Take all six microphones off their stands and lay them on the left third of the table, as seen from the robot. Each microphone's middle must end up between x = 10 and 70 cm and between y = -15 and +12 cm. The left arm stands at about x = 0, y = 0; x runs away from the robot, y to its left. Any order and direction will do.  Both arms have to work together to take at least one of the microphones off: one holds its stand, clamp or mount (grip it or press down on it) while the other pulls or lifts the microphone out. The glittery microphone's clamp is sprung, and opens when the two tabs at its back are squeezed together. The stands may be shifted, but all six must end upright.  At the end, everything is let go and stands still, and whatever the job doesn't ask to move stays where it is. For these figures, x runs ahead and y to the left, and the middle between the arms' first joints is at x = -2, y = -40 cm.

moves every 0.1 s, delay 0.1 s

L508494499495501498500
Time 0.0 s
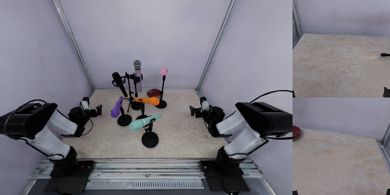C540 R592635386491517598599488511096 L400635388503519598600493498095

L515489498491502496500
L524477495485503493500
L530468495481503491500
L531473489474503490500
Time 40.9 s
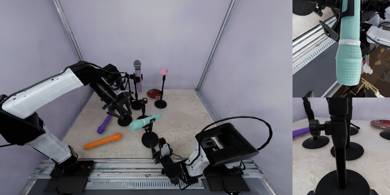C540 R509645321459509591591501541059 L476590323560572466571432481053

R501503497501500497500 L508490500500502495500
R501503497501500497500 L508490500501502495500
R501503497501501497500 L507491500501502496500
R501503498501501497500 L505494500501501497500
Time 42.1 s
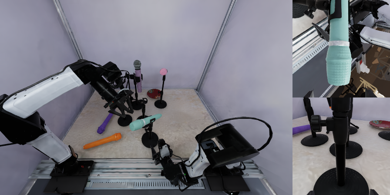C540 R509646320460510591591498541059 L478588324563570466568429480053

R493501511 L508512493499501500538
R491501516 L511516491499501500524
R489500519 L511517491
R488498519 L511513493
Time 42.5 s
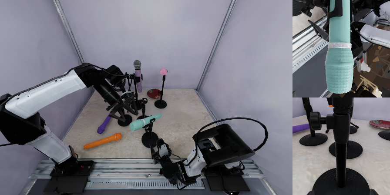C540 R508647324461510592592496539059 L481592321561570463568429479091

R487497517499497502500 L511511495
R487496516499497502500 L511512496
R487496516499497502500 L511513497
R488496516500497502500 L510514499502498500500
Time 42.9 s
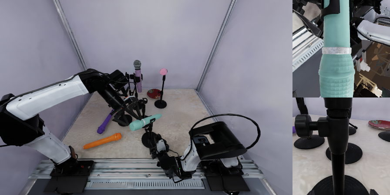C540 R506647329462511592592497538059 L485595318562568461566428480091

R489497514500497502500 L508513500503498500500
R490497512500496502500 L507511502503497500500
R491496508500497502500 L504509503503497501500
R492495507500497503500 L503508503504497501500
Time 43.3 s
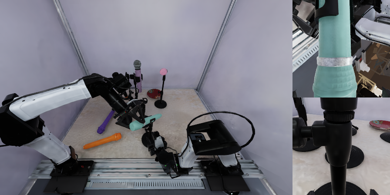C540 R504648333462511592592496539059 L488598316562568461566427480091

R492495508500497503500 L502508503504497501500
R493496509500497502500 L502511502503497501500
R492495510500498502500 L503511502503497502500
R493495509500498503500 L501508503503497501500
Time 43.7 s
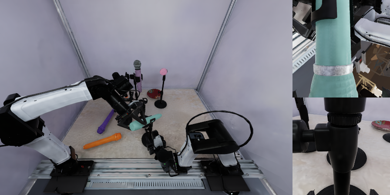C540 R503647334461511591592497540059 L490600315562568461566427480091

R494496506500498502500 L500505504504498501500
R496497504 L498506505503498501500
R496497502500497502500 L497505504503498502500
R496496502 L497505504503498502500
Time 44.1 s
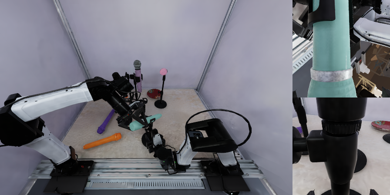C540 R502647335461511592592497539059 L491600315563567461565427480091

R497496502 L497506504503498502500
R497496502 L497505504503498502500
R499497501 L498503503
R499498501 L499500502
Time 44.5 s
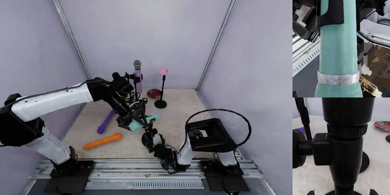C540 R501647336459511591591498541059 L490602316562569464567429479091

hold
hold
hold
hold
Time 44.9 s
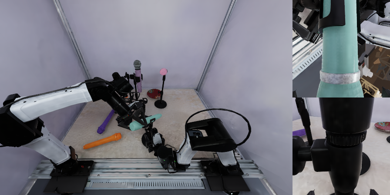C540 R501646336459510590591499542059 L490602316562570465567429479091

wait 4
R501501500500501499460 L500500499499500500460
R501501500500501499460 L500500499499500500460
R501501500500501499460 L500500499499500500460
R501501500500501499480 L500500499499500500460
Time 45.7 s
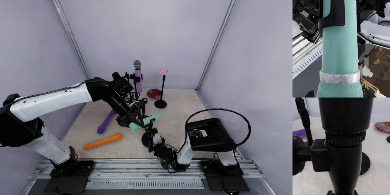C540 R502646336459510591591499541014 L490602316562570465567429479046

R500501499500500500487 L500500499499500500460
R500501499500500500486 L500500499499500500460
R500501499500500500486 L500500499500500500460
L500500499500500500460
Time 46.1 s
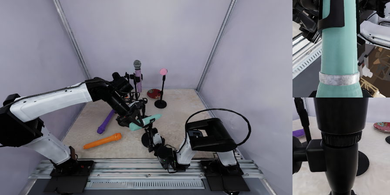C540 R502646336459510591591499541014 L490601316562570465567429479044

L495497495
L490494490
L481488482
L473482474
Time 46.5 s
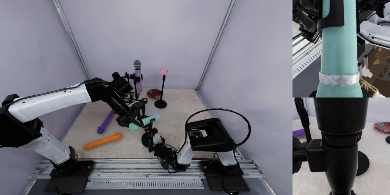C540 R501646336459510591591498541014 L489601315563569465567429479044

L467478469
L466478469
L470481472
L471482473
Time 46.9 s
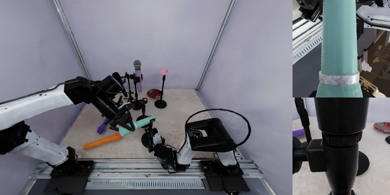C540 R502646336460510591591498541014 L479594305563569465567429479044

L472483474
L474484476
L482489484
L485491488
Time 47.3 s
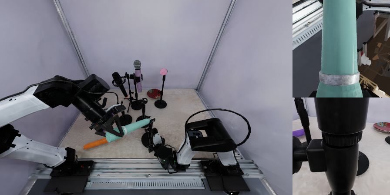C540 R502646336460510591591498541014 L470588296563568464566428479044

L488494492
L488494492
L488493493
L490493495
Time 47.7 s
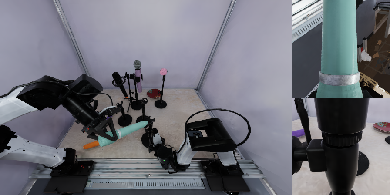C540 R502646336460510591591498541014 L467586293563569463566428479044

L492493497
L494494499
L494493499
L494491499
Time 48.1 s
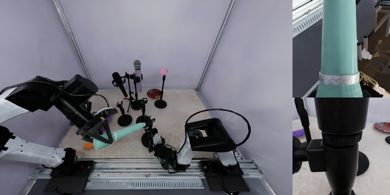C540 R502646336460510591591498541014 L465586290562569463567429479044

L495491499
L497491501
L499492503
L500493505
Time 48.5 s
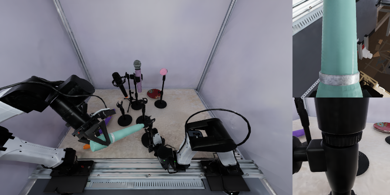C540 R502646336460510591591498541014 L463585289561569463568429479044

L501493505
L501493505
L501494504
L501498503
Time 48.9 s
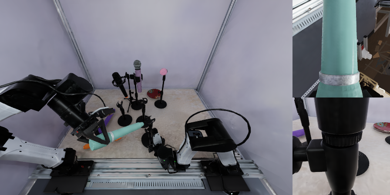C540 R502646336460510591591498541014 L463583290563569464566428479044

L501502503
L501502502
hold
hold
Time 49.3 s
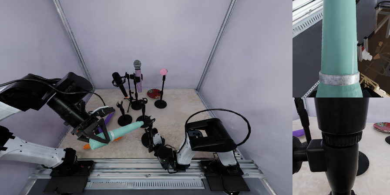C540 R502646336460510591591498541014 L463584290562570465568429479044

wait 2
R500500500500500500540 L490500505500498503490
R500500500500500500540 L480501510500495507490
R504500492500500500538 L473511518501492511490
R507495483500500501506 L469522523502490514490
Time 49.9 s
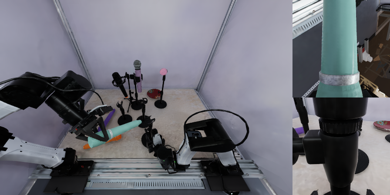C540 R502648336460511591591498541055 L460583293562572468571432482044

R510493478 L470529522502491514490
R519492475 L470535522503492514490
R526489477502502501500 L470540521503493514490
R530485477502503503500 L471543522504492514490
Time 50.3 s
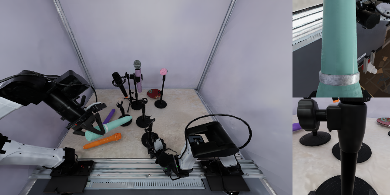C540 R505651327457513589590495544057 L452590301556580477580441490044

R523483485502504504500 L479533515503495511490
R526481498502505506500 L478531514503495510490
R533482510501507505500 L475532515504495510490
R542482515501507504500 L469539519504492512490
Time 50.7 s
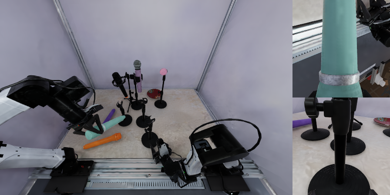C540 R512651323457513589589493544057 L446598307550585484585448495044

R531480513501507506500 L475531513503495510490
R524479520501507508500 L474529512504496510490
R520481529500508507500 L472530514505495511490
R524482537500509506500 L466536518506493512490
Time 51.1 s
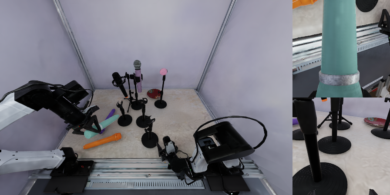C540 R520649328461512591592494539057 L439606312544589492590456500044

R517483528500506505500 L474529513504495510490
R509482526500503505500 L474528514505496510490
R504483527501502504500 L473529516506496510490
R506483536501503503500 L467534520507493512490
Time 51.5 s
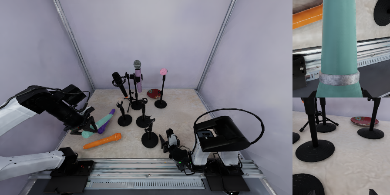C540 R525648337468514594594496533057 L431613317537593500593463505044

R506484529501503503500 L474527515506495510490
R501483528502501503500 L474525515506496510490
R498481528502500503500 L472527518507495510490
R499481537503502503500 L465533521507492512490
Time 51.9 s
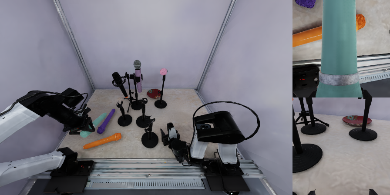C540 R528649347473516595596496528057 L423619322529595509595470511044

R497480530503502504500 L473526515505495510490
R494480529504500503500 L473525516506496510490
R494481530503499502500 L471525518507496510490
R497482539503501502500 L464531520508493512490
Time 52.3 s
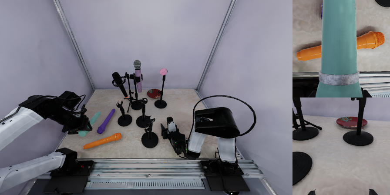C540 R529648357476516596597498524057 L415626328520597517596477517044

R498483531503501501500 L472525515506495510490
R496485529504500500500 L473524516507496510490
R495487529504499499500 L471524518507496510490
R497487539504501499500 L463530520508493512490
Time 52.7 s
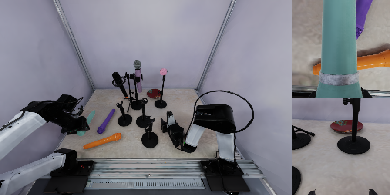C540 R529646367479515597598500521057 L406632332510596525596484523044

R500488532503501499500 L472524515506495510490
R499490530503500498500 L472523516507496510490
R497490531503499498500 L470524518508495510490
R497489539504500498500 L463530519508493512490
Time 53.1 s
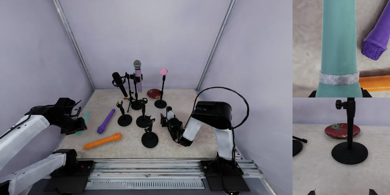C540 R530646377483515597598500517057 L398638337501595530595490530044

R499489531504500498500 L472524514506495510490
R500489531504500498500 L473524515507496510490
R499489531503499498500 L472525516508496510490
R497488535504499499500 L469531514507494510490
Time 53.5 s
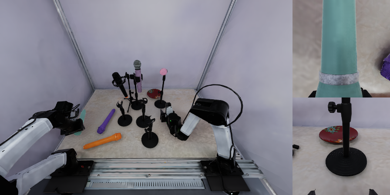C540 R531646387485515598599500515057 L390645341491593536593495535044

R499487531504500499500 L473527512506495509490
R500489526504500498500 L483524511505497507490
R498489521504499497500 L490522508504499505490
R496488519504498498500 L494523504503500503490
